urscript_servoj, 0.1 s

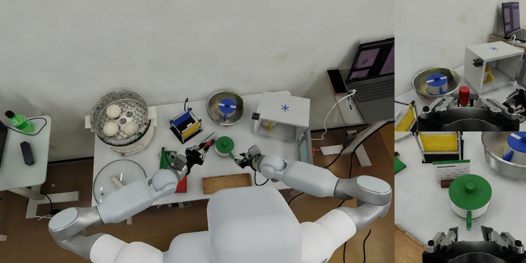R joints -1 26 -65 111 84 -27 22, 471 -175 102, 50 30 -82, 52 -86 0, 40. L joints 6 -33 51 -123 -72 15 -22, 483 -19 287, 64 -64 -42, -71 -71 0, 18. Camera 14 57 1409, 43 -3 -90, -11 -99 -2
servoj([-0.0225, 0.4516, -1.1273, 1.9294, 1.4686, -0.4671, 0.3878]) # right
rq_move(143) # right
servoj([0.1010, -0.5754, 0.8902, -2.1463, -1.2522, 0.2647, -0.3818]) # left
rq_move(204) # left

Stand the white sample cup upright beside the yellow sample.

servoj([-0.0278, 0.4659, -1.1301, 1.9162, 1.4729, -0.4598, 0.3973]) # right
rq_move(255) # left
